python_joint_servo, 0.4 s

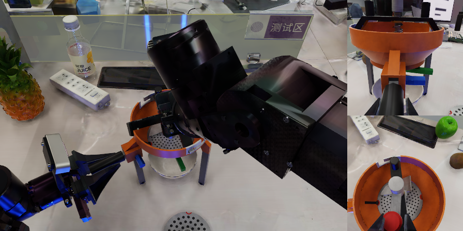R joints 42 96 95 -44 19 16, 378 -36 262, 69 21 -69, 31 -95 2, 17. L joints -12 114 31 87 50 -1, 364 88 126, 48 -88 4, -88 -48 0, 20. Camera 71 -26 604, 65 -1 -76, -1 -100 0
right.servo_j([0.737, 1.670, 1.656, -0.768, 0.327, 0.279])
right.gripper.move(0.017)
left.servo_j([-0.206, 1.983, 0.548, 1.522, 0.871, -0.025])
left.gripper.move(0.020)

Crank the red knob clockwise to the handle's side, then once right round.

right.servo_j([0.782, 1.761, 1.747, -0.797, 0.329, 0.329])
right.gripper.move(0.000)
left.servo_j([-0.210, 1.984, 0.551, 1.518, 0.881, -0.022])
left.gripper.move(0.000)
